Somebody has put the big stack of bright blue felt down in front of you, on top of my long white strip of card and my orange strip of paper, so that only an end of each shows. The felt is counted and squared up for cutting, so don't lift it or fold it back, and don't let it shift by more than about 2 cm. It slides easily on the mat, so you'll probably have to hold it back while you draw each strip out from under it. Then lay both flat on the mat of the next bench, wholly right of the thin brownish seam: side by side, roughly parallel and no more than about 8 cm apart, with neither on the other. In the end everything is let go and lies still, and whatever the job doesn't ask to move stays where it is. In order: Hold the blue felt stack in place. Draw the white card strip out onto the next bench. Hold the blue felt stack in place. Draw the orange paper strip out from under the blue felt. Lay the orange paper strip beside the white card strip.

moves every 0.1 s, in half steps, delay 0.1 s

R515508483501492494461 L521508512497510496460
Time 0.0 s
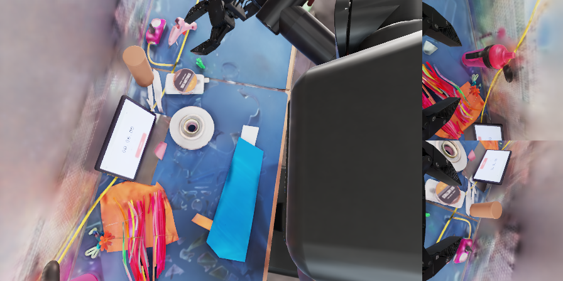C576 R477688379422561485481499598103e584641323 L438689192429559540547496588104e568639176

R529516468504482487461 L539514523497520493460
R541524456507476480465e547470532 L555520531494528491460e513466430
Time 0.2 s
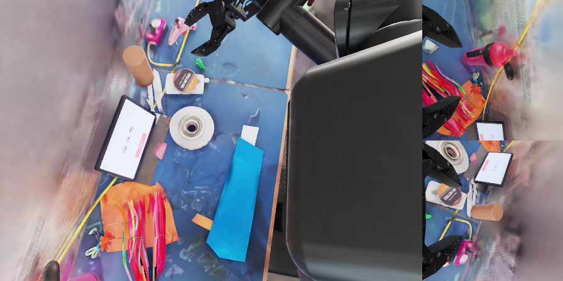C576 R479688376424563483477500597092e586640324 L441690194432560542550496586092e568638174

R544526453507474480480e550464538 L559522532492530491473e512460421
R548530450506474479495 L565528533490532490489
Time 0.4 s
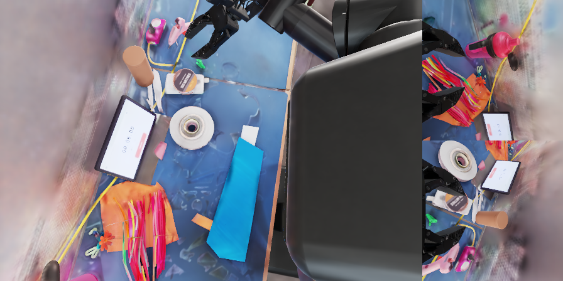C576 R483691372430568478469499595067e589638327 L445691197438562547558496581064e569635168

R547528448507474480500 L566526537490532492500
R545526449509474482500 L562522535490530492500
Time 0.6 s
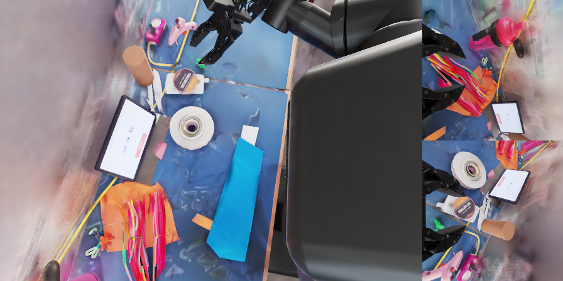C576 R487693367437573474461499592064e593635329 L452694200445566552566497575058e570632162

R546526451511474482500 L563524535490530492500
R545526449511474482500e529470523 L562522535491532494500
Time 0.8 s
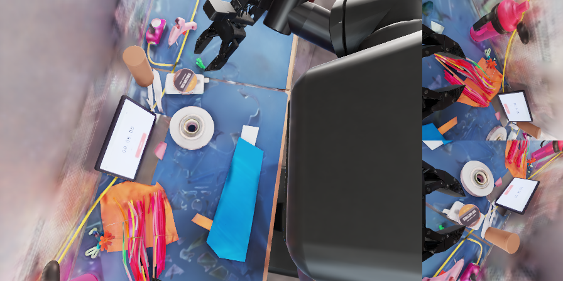C576 R492696363444578471453499588064e596632331 L457696203452569555574497567058e570629158

R545526449511472482500e527470523 L563524535491532494500
R548528450511474482500 L562524535491530494500
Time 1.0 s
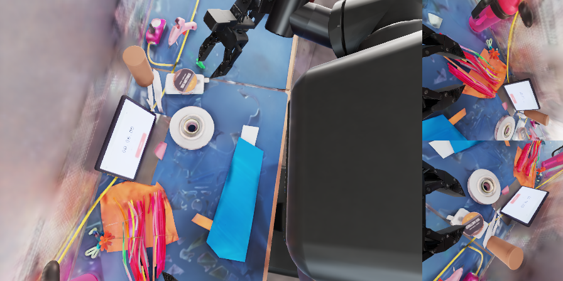C576 R496698358452582469445499583064e599630333 L463698207460572557581498559058e569627155

R545526449511474484500 L562522535491530494500
R545526449513474483500 L564520537489532494500
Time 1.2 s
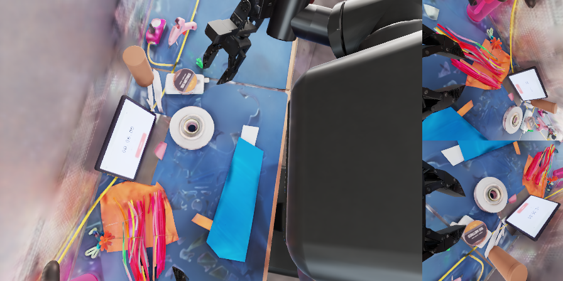C576 R500701353459586469438499578064e601627334 L469701210468574558586498551058e568625152

R547526448513474483500 L562520535489532494500
R545524447512474486500 L562520537489530496500
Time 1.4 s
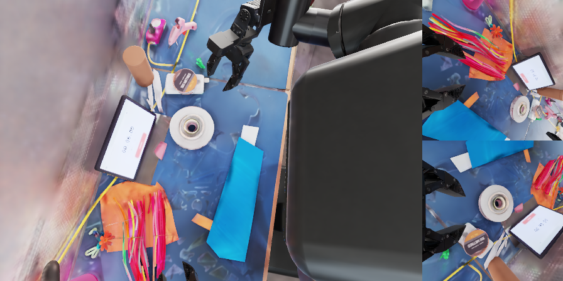C576 R504704349467590470431498572064e603625336 L475703213475577558591498541058e567624149

R547524446514474485500 L562522535489530498500
R547526448514474485500 L562520537491532498500
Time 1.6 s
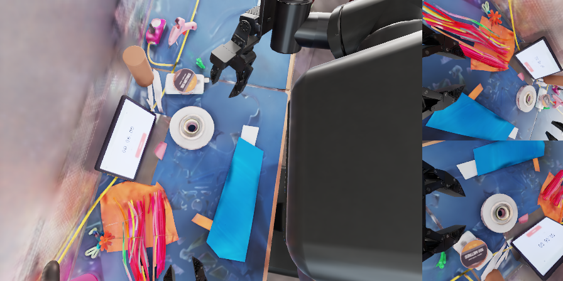C576 R509706344474593472425499566064e604623337 L481705216482580557595499532058e565622146

R545524445514472487500 L562520535489532498500
R545524447516474487500 L558518536489532498500
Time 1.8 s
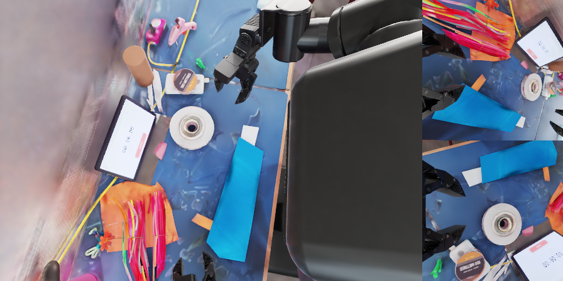C576 R513708339481595476419499558064e606621338 L487708220489582556598499521058e562622144

R545524447516474489500 L558518538489532498500
R545524447514474489500 L556518536490530502500
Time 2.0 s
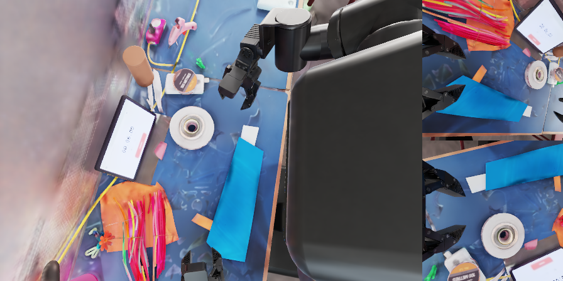C576 R517711335487597481414499551064e606620339 L493710223496585553599498510058e559622142

R543524449515476491500 L554516537490530502500
R526514465507484495500 L535510524496518499500
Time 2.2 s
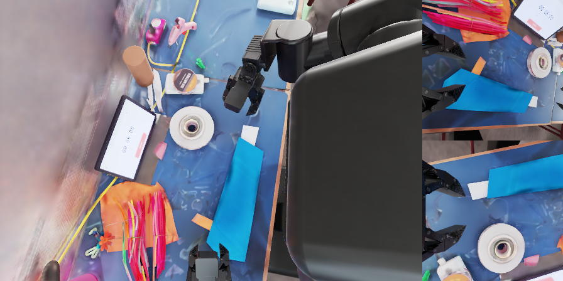C576 R522713331492599486410499543064e607619340 L499712226501587550600499500058e557622142

R524512467505486495500 L524506522496514501500
R522512476509486496500 L528510519494516503500
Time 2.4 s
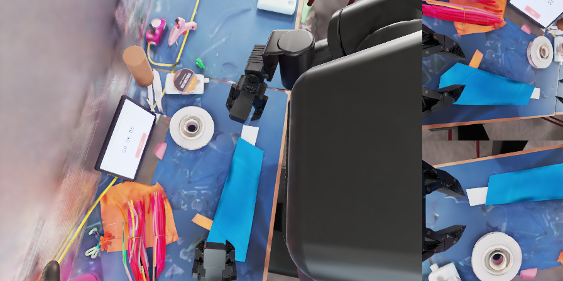C576 R524715327494599488408499538064e607619340 L502713228504588548600499494058e555623142

R520510474506490497500 L526506520496514501500
R516508479506492497500 L519504515498512500500
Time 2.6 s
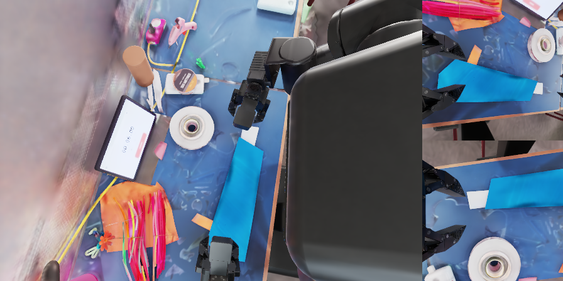C576 R526716325496600491406499534064e607619340 L505714230506589546599499489058e554624142

R515506483506492497500 L517506513496512503500
R512506479504492497500 L519506513498510500500
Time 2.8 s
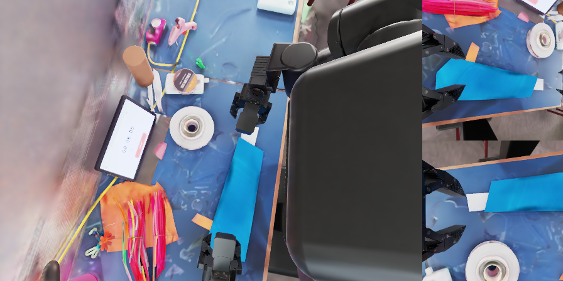C576 R528717323497600493405500532064e607619340 L506715231507589545599500485058e553624142

R508504488504492499500 L516506509498508500500
R506504489504494499500 L511504506498506500500
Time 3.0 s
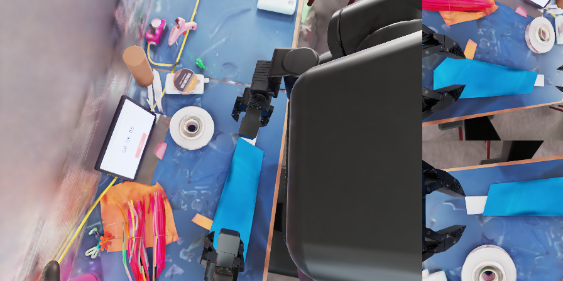C576 R529717322498600495404500529064e607619340 L508715232508590544598500482058e552625143

R506504491504494499500 L514504508498506500500
R506504491 L507504505
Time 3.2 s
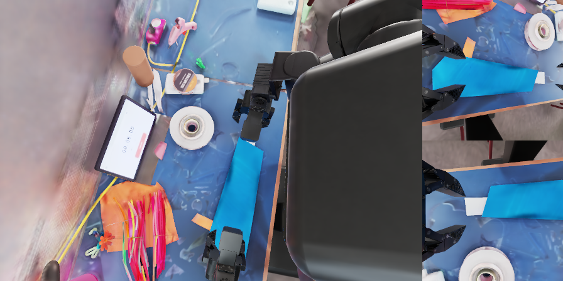C576 R530718321499600496404500527064e607619340 L509716233509590543598500480058e552625143

R507504493502496498500 L509504504498504500500
R507504493504496499500 L509504504498506500500
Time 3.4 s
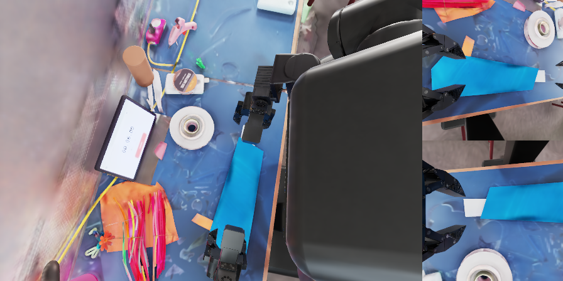C576 R531718320499600497403500526064e607619340 L510716233509590542598500478058e552626143

R504504491 L512504508
R503502493 L505502505
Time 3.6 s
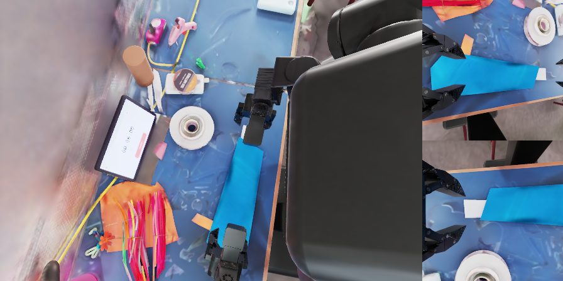C576 R531719320499600498403500524064e607619339 L511716234510591541597500476058e551626144

hold
hold
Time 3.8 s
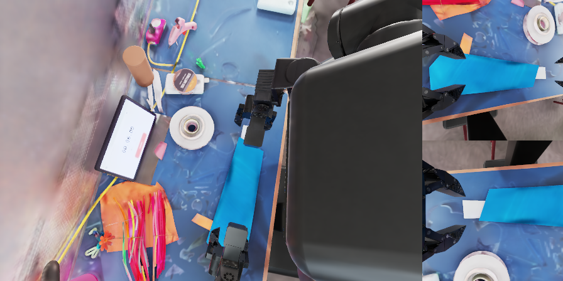C576 R531719319499600498403500524064e607619339 L512716234510590541597500476058e551626144

hold
R502520498 L502518500
R503540495 L506536499
